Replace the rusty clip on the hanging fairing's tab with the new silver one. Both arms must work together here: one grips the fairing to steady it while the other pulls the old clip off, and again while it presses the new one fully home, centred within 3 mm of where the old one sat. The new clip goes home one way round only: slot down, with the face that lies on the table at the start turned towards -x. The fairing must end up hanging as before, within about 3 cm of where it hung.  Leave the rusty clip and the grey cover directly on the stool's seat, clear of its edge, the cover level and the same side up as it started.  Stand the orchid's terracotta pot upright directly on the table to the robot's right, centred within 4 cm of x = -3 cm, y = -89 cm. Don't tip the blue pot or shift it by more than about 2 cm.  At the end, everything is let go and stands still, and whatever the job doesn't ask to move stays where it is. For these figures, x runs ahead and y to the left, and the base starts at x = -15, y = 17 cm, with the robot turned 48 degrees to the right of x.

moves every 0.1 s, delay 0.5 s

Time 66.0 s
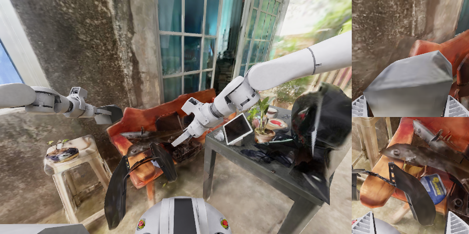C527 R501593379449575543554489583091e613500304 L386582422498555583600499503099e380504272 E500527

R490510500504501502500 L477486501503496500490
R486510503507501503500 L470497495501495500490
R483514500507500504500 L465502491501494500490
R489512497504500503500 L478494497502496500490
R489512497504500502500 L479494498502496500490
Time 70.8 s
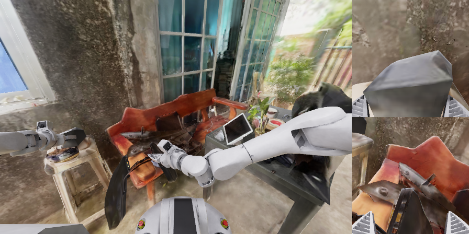C527 R469618393441535573563463568091e595553313 L327619412464553577590500543098e386514291 E500527

R497500502501500500495 L500501500501499499514
R498500500501500500495 L500501500501499499514
R499500499500500500490 L500501500500499499510
R499500499500500500490
R500500500500500500490
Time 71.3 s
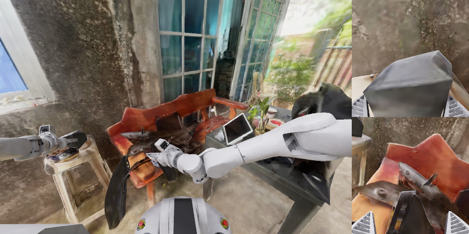C527 R465620397441535573564464568091e591557314 L327623412464553577591500542098e387517294 E500527

R500500500500500500490
R500500500500500500490
R500500500500500500490
R500500500500500500490
R500500500500500500490
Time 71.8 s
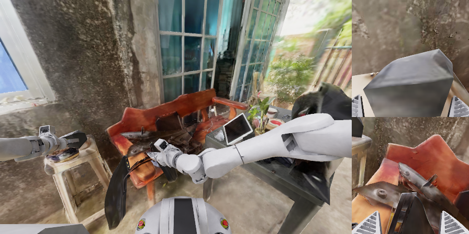C527 R465620397441534573564463568074e591557314 L327624412464553577590499543111e387518294 E500527

R500500500500500500490
R500500500500500500490
R500500500500500500495
R500500500500500500495
R500500500500500500495 L501493497
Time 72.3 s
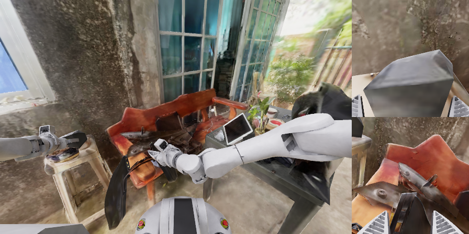C527 R465620397441534573564463568053e591557314 L327623412464553577590499543111e387518294 E500527

R500500500500500500505 L502486495
L505475493500501501500
L508467492499502501500
L507469496
L510467499499503500500
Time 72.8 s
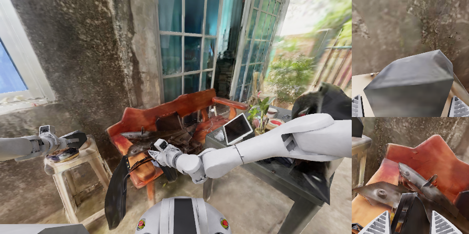C527 R465620397441534573564463568051e591557314 L327623412464553576590499543111e387517293 E500527

L515467496497506501500
L516463497497506501500
Re501505496 L523469498496507501495
Re502506496 L531476498494509501495
L528475502496508501500
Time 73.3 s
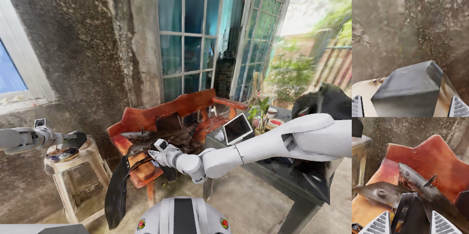C527 R465620397441534573564463568051e591557314 L330612408465555576591501541111e382510282 E500527

L530484501495509502490
L534494498493510502495
L535499495492510502496
L535502493491511503490e500497500
L536503493491511503495e501497502
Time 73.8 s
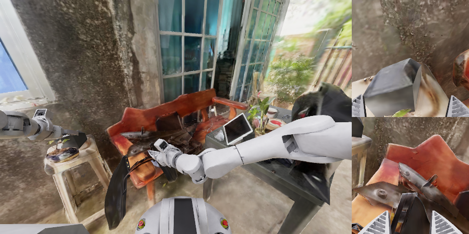C527 R465620397441534573564463568051e591558313 L341602403473563573595507529106e380505270 E500527

L535513488490510502496
L535510489490510502490
L537504492491511502495
L535505492491511502496e507488513
L535505492491510502495e508489515
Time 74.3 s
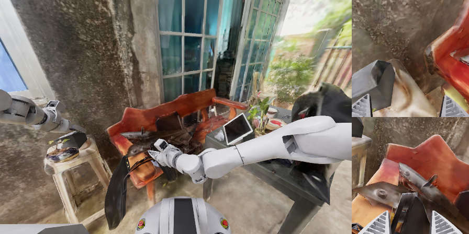C527 R465620397441534573564463568051e591559313 L358598403483571569599513511090e380499269 E500527

L534511488489510503495
Re501505496 L535509489490510503492
Re501505496 L535506491491511503495
L536506490490511502490
L535505491490510502490
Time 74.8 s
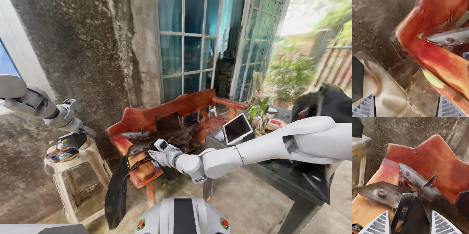C527 R465620397441534573564463568051e591559313 L375599399492579561598516493081e383493273 E500527

L534505491491510503490e515492521
L534506491491511503490e516494521
L531510488490510503493
L531507491490510503490
L534505492490510502491
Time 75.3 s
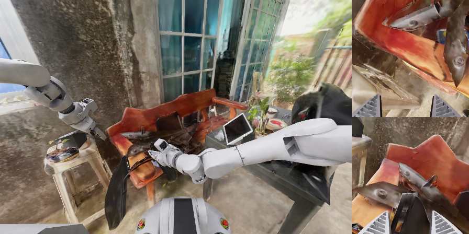C527 R465620397441534573564463568051e591560312 L394601395498589546594517471062e391484284 E500527

L533505491491510503495
L532505491491510503491
L533505492491511503495e527499523
L531505493491511503500e527501522
L529513489491509503494
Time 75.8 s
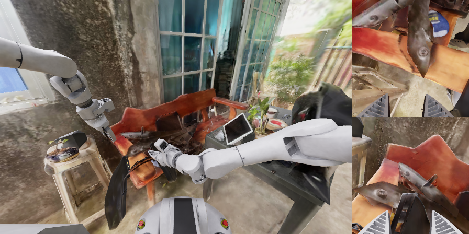C527 R465620397441534573564463568051e591560312 L412602391502595532587514452041e401479295 E500527

Re501505497 L528517489492509503492
Re501505496 L525517490492509503500
L520520491494507502500
L516522491496505502500
L513521491496505501500
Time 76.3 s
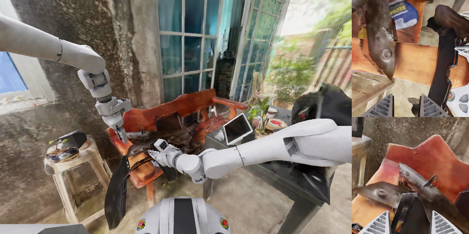C527 R465620397441534573564463568051e591560312 L430603387504599516576508436031e415477305 E500527

L512517493497504501500
L508513496498503501500
L505509498
L505508498499502500500
L505507498
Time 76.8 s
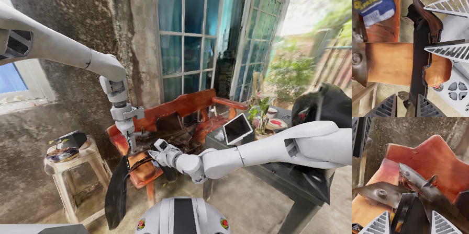C527 R465620397441534573564463568051e592561311 L441612382501600505568503426024e425480313 E500527

L504507498499502500500
L504507498
L503507498499501500500
L503506499499501500500
L503505499
